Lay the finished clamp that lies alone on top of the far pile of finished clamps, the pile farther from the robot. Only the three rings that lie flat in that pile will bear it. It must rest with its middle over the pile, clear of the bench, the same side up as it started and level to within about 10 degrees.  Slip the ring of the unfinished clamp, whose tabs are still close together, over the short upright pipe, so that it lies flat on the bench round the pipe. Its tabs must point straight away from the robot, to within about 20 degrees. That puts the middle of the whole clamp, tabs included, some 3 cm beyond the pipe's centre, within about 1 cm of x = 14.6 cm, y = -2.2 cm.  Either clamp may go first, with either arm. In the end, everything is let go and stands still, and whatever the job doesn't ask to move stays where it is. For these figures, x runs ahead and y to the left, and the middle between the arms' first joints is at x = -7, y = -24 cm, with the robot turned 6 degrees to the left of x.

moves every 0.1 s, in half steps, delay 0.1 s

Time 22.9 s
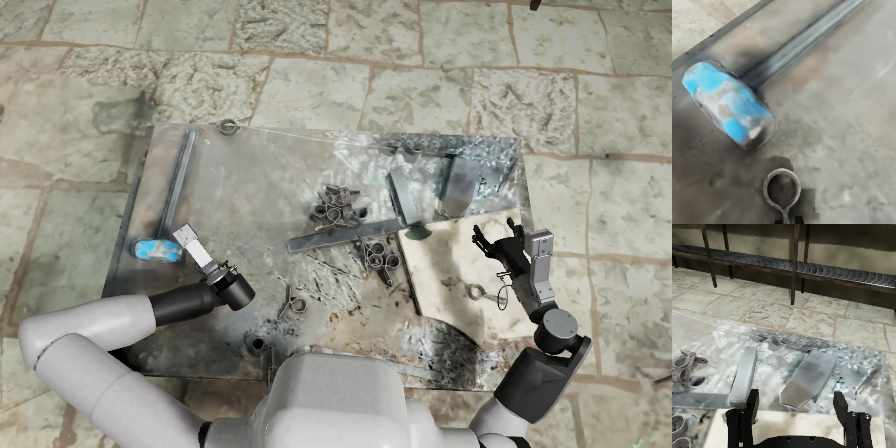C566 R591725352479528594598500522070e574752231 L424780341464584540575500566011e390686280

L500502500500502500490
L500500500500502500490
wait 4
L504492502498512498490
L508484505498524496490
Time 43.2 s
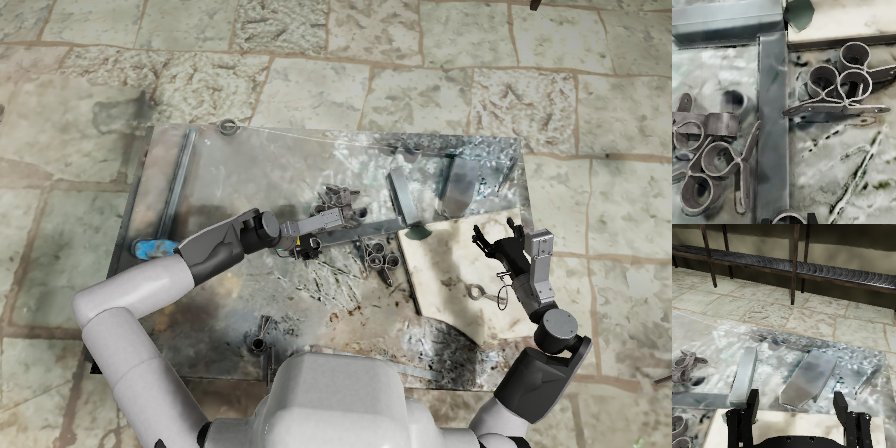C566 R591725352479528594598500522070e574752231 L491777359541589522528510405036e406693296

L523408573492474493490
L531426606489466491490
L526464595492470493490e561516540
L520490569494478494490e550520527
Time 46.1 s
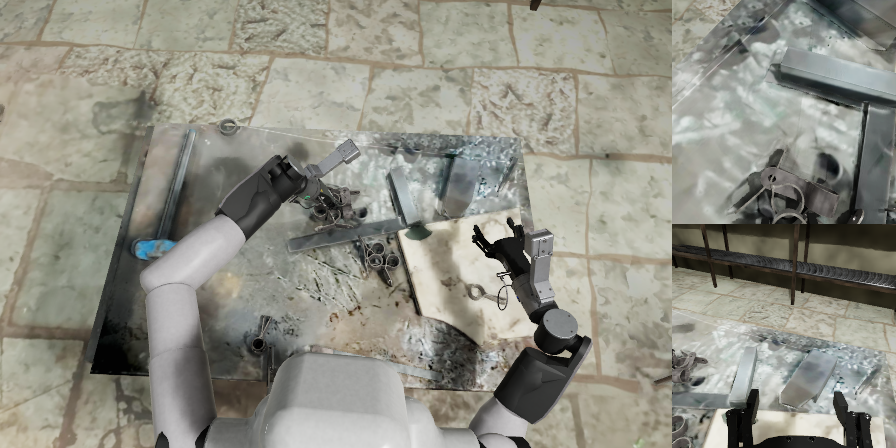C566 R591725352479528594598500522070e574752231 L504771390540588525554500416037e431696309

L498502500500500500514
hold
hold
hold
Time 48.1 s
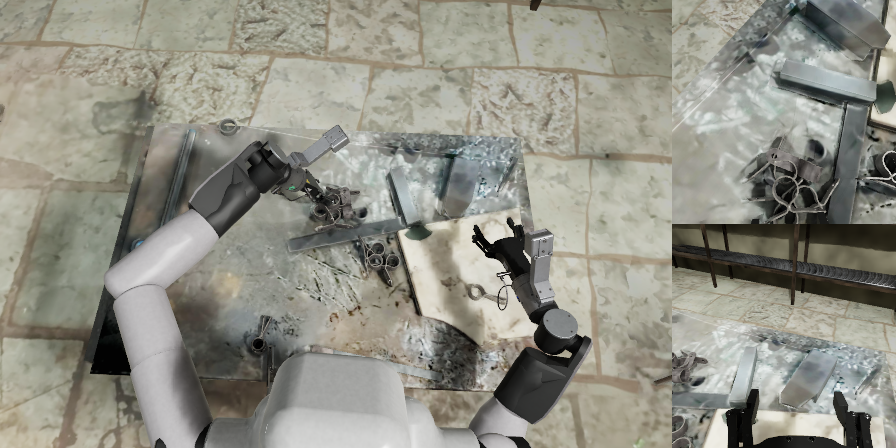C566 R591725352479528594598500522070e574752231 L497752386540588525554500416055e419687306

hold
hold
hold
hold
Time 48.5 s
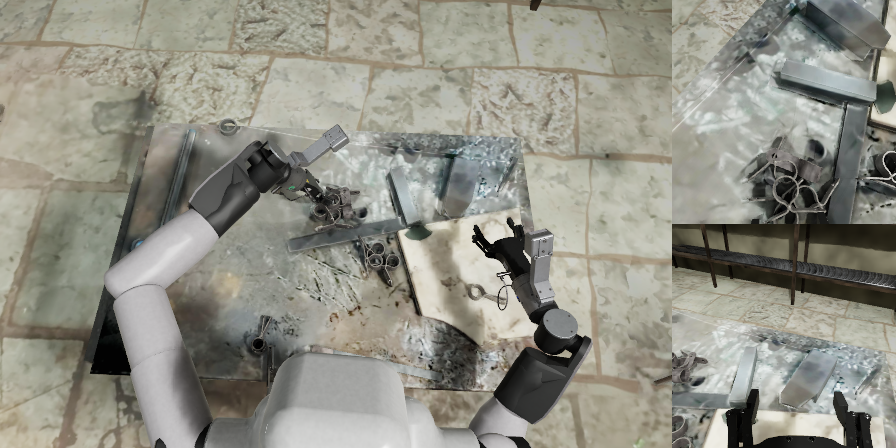C566 R591725352479528594598500522070e574752231 L497752386540588525554500416055e419687306

hold
hold
hold
hold
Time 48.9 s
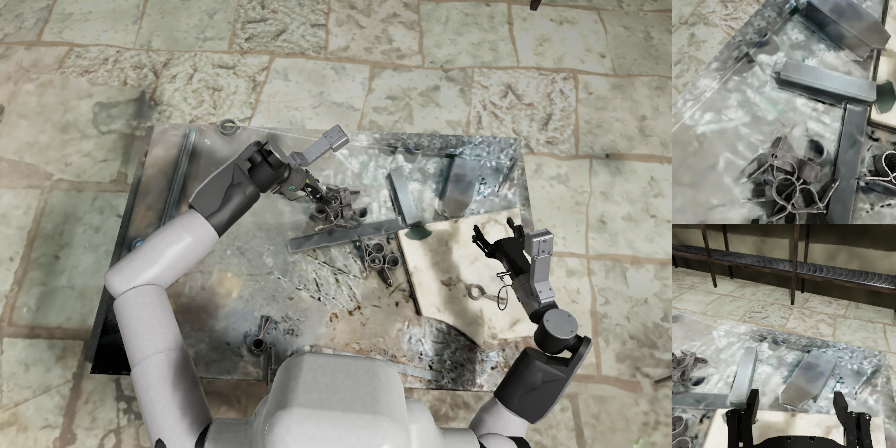C566 R591725352479528594598500522070e574752231 L497752386540588525554500416055e419687306

done
